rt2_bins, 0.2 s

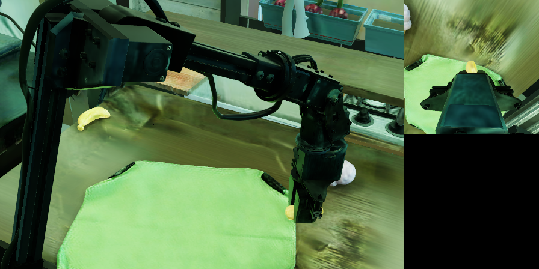R 303 -152 71, 0 1 -100, -81 -58 -1, 18. Camera -200 -296 515, 73 41 -55, 49 -87 0

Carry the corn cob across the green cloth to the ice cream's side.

0 122 113 126 127 126 116 255
